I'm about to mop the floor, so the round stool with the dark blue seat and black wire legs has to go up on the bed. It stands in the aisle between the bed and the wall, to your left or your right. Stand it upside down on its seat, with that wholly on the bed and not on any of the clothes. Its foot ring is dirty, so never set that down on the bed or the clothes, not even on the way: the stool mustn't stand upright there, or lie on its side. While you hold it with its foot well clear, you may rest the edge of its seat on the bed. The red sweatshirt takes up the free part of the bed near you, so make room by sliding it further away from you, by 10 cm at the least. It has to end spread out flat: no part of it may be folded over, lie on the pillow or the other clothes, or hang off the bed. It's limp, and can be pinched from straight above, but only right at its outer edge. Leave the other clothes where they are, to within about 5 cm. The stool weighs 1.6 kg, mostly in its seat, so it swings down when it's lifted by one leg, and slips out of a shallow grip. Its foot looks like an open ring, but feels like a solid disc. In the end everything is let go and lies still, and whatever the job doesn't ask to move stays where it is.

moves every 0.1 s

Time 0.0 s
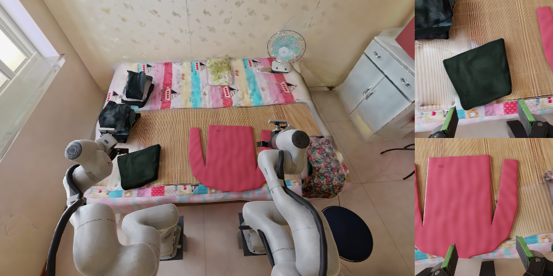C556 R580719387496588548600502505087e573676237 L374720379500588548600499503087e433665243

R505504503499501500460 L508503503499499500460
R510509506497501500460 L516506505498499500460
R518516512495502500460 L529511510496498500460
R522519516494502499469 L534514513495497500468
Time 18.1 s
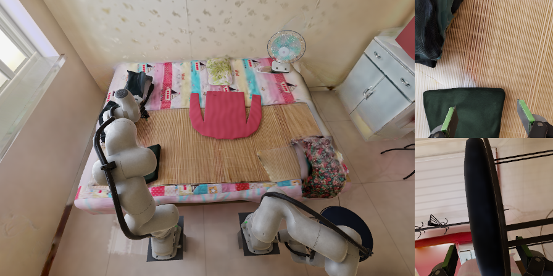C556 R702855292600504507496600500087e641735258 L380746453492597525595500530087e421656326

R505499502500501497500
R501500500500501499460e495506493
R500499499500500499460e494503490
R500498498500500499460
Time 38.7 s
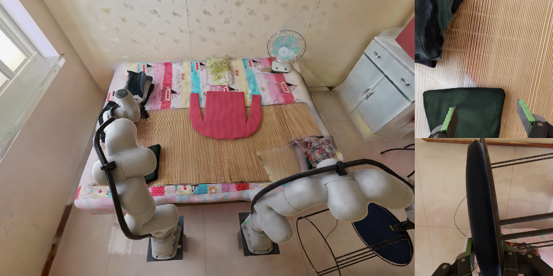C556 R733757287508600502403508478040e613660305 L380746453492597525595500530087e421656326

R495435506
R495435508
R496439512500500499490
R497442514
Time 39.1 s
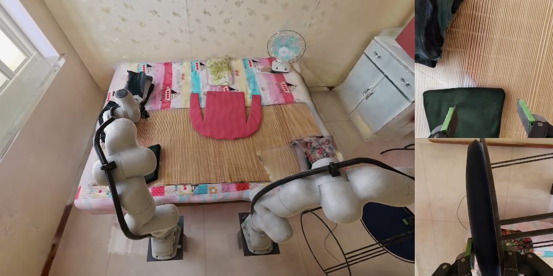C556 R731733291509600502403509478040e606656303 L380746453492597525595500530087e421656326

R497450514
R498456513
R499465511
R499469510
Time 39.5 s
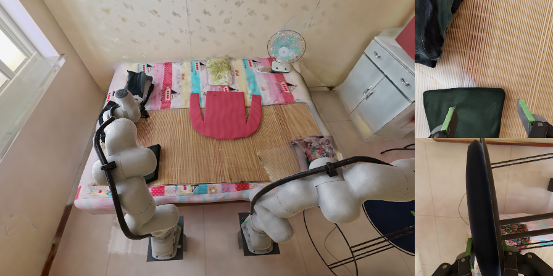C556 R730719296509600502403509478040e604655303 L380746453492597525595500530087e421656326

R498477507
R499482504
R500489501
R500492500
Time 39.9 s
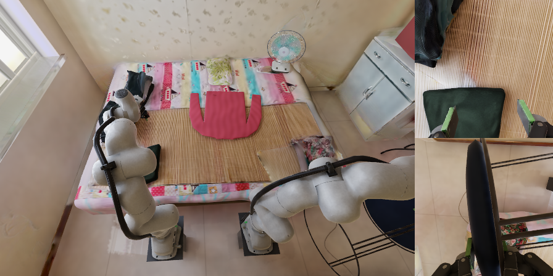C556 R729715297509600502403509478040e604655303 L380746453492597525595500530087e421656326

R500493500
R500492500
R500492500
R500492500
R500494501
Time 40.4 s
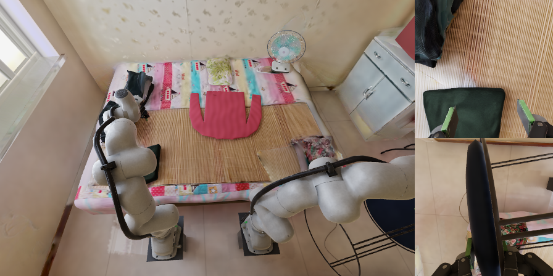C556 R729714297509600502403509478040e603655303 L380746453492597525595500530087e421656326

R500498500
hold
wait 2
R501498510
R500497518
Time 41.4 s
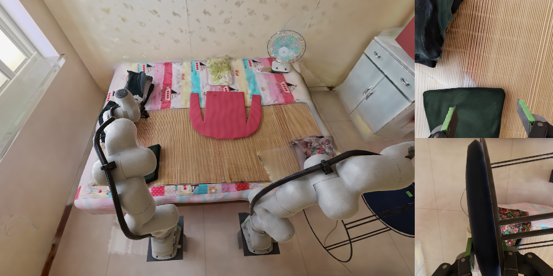C556 R728710318511599502403511479040e602655306 L380746453492597525595500530087e421656326

R492491565
R491490569500501501490
R489490570
R487490568500501501490
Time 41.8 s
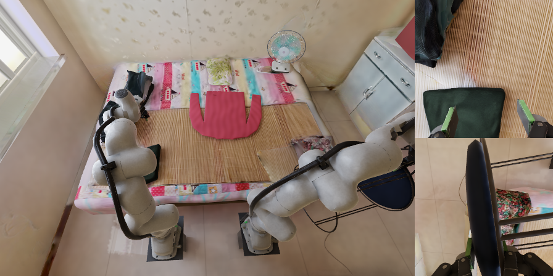C556 R722706347510599502403510480040e601656312 L380746453492597525595500530087e421656326

R484491567500501501490
R481491566
R477492566500501502490
R474492565
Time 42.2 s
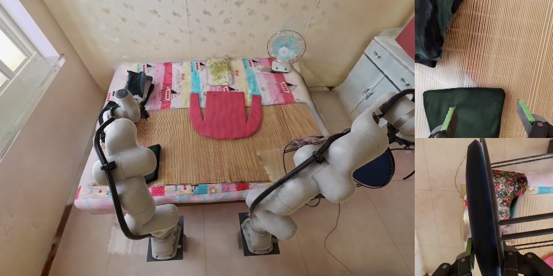C556 R712703375508600502402509481040e601657319 L380746453492597525595500530087e421656326

R465494559499501502490
R457496555
R444499541499500503490
R436500531500500503490
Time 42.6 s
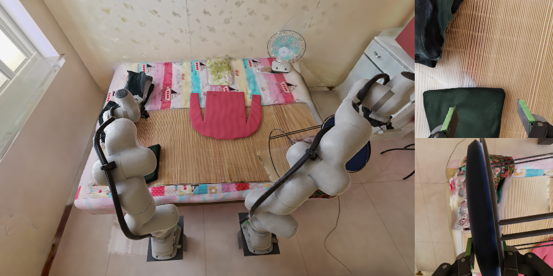C556 R692701396506600501402506481040e596656322 L380746453492597525595500530087e421656326

R430501519500500503490
R429502517500500502490
R429503516500500502490
R430504515500500502490
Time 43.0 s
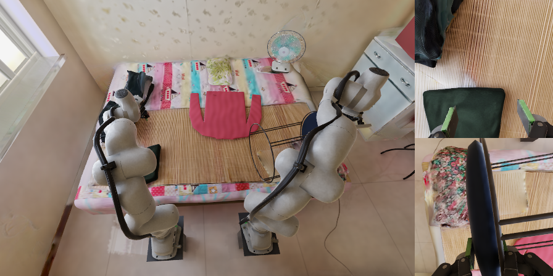C556 R662701402503600500402502481040e583650313 L380746453492597525595500530087e421656326

R430503512500500502490
R428502510500500503490
R427502508501499504490
R427502507501499504490
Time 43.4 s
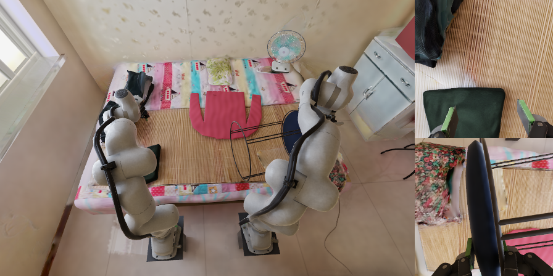C556 R632701405499600499402499480040e573648303 L380746453492597525595500530087e421656326

R427503504500500504490e486499472
R427504502500500504490e489500474
R427507500500499504490
R428509499500499504490
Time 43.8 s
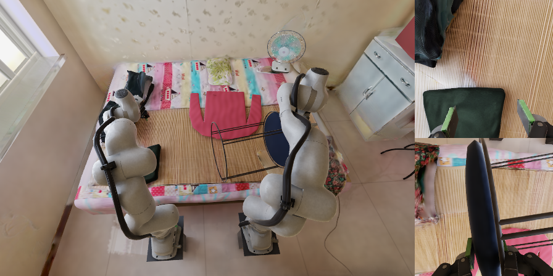C556 R602703404496600498402496479040e568648293 L380746453492597525595500530087e421656326

R427513500500499504490
R427515502501499505490
R429518502501498504490
R429519500500498505490e482503489
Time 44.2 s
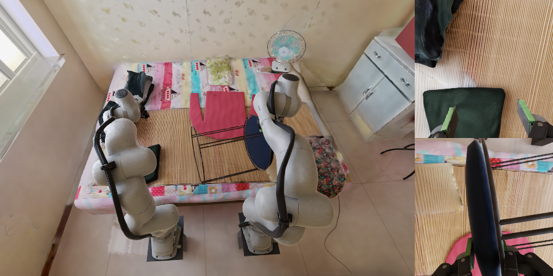C556 R572709403492600497403492476040e563649287 L380746453492597525595500530087e421656326

R429522500500498505490e480503493
R431524501500499506490
R434529501500499506490
R435533501499499507490
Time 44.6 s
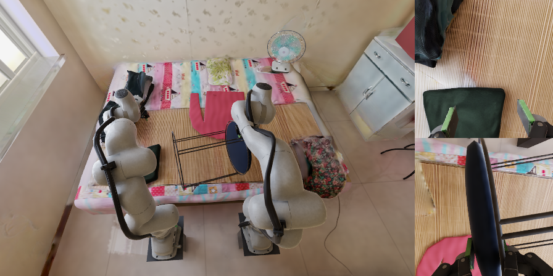C556 R544720401487599495405486473040e558650285 L380746453492597525595500530087e421656326

R449535502499499507490e486502504
R462533503500499508490
R485533503499500508490
R495537503499501509490
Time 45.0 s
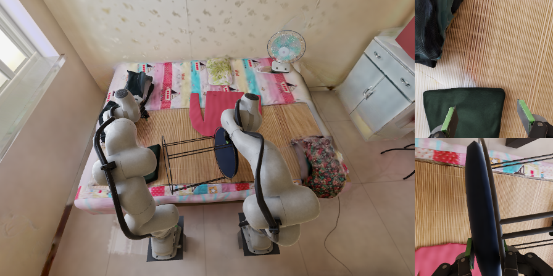C556 R531735401479598493406478472040e555650288 L380746453492597525595500530087e421656326

R509538505498501510490e500498517
R518535507499501511490e502498520
R532526509498501514490
R536521511497500516490
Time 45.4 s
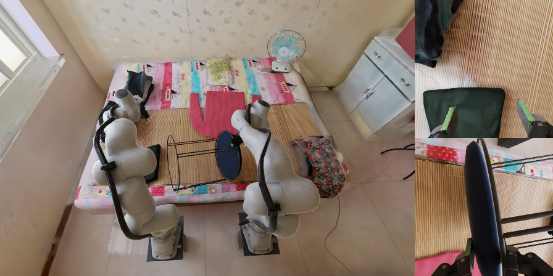C556 R541748404465593490411464474041e558649297 L380746453492597525595500530087e421656326

R542527511495500519490
R544531512495500519490
R542534509495500520490
R538536508495500519490
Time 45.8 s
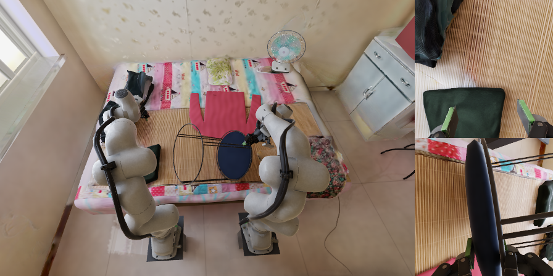C556 R560758410442580484423440477040e574651317 L380746453492597525595500530087e421656326

R533538507494500519490
R531542507494500519490
R528547506494500520490
R525550505494500520490
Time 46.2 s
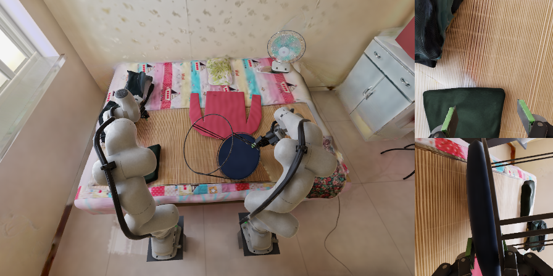C556 R575774414423560478442420483039e594663337 L380746453492597525595500530087e421656326

R521553504495500518490
R520553505495500517490
R514545503496499512490
R509538501497499509490
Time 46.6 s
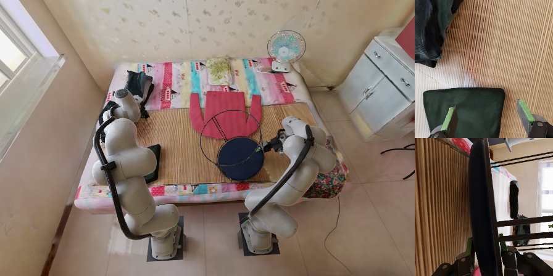C556 R584793417413542475460409488039e611683352 L380746453492597525595500530087e421656326

R503526500498499505490
R500518498498500504490
R498512497
R497507496
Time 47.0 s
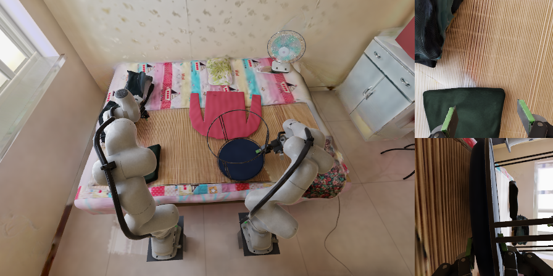C556 R586799418411538475464408489039e614691355 L380746453492597525595500530087e421656326

R496502496
R496502496
R496502496
R496502498
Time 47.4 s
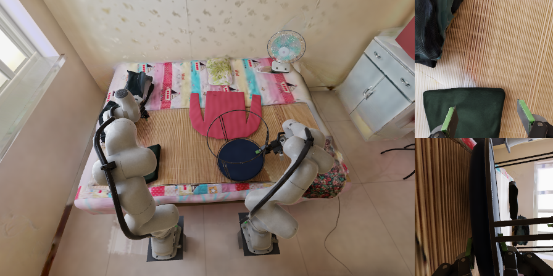C556 R585800417411538474464407490039e614691355 L380746453492597525595500530087e421656326

R498501500
hold
hold
R499504500500500499517
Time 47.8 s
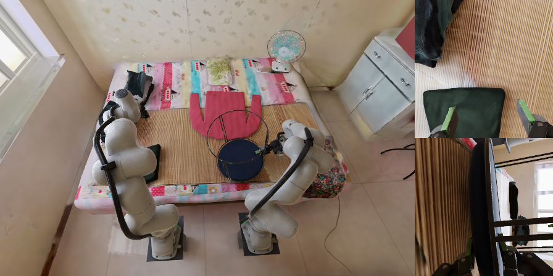C556 R585800417411538474464407490039e614691355 L380746453492597525595500530087e421656326

R499507500500500498517
R499515500501500496517
R499518499501500495512
R501516499502500495500
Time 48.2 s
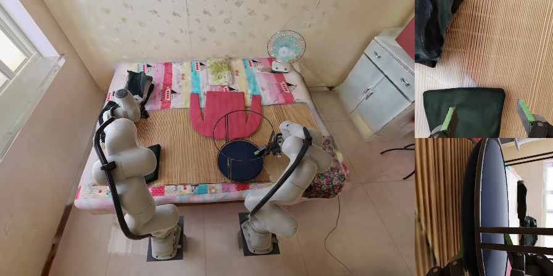C556 R584806417414544475458410488057e613691356 L380746453492597525595500530087e421656326

R501513499501500495500
R505506501
R510500502
R515496503
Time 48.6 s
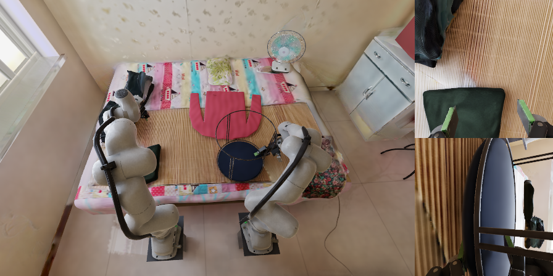C556 R586809417415547476454412487057e613691357 L380746453492597525595500530087e421656326

R518498504
R518498504
R519498505
R524491506500500499500
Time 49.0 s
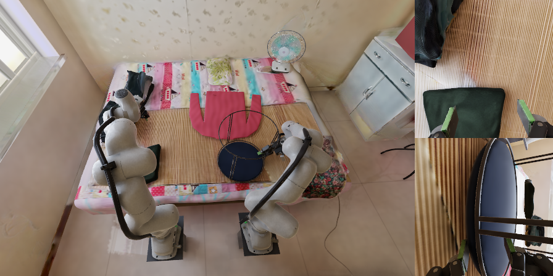C556 R593809419415547476454412487057e615694357 L380746453492597525595500530087e421656326

R528485506501500498500
R530480506501499496500
R527478505500499496500
R523472505501500494531
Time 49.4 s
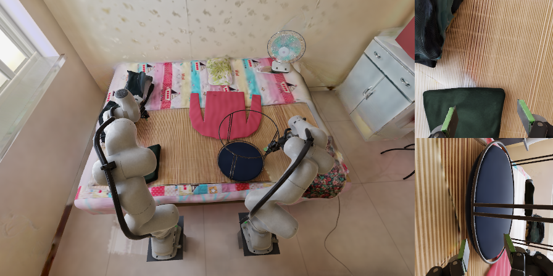C556 R603799423418552476450415485058e615691355 L380746453492597525595500530087e421656326

R520466503502500492531
R518463501502500491529
R517465502501500491519
R518469502501500492509e486481494
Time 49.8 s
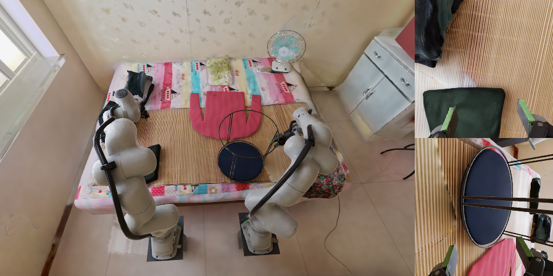C556 R610783424425562479440422483087e611681350 L380746453492597525595500530087e421656326

R518468502501500492500e485482494
R511481502501500495500
R504496501
R503509498
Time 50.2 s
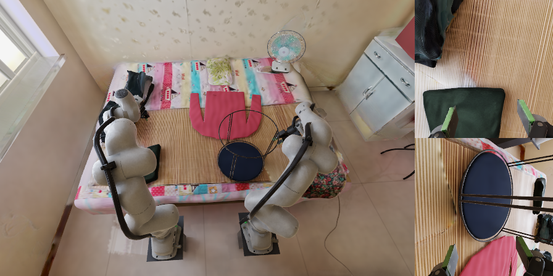C556 R613776425428566479436425482087e607677348 L380746453492597525595500530087e421656326

R503507500
R503500501
hold
R501502499
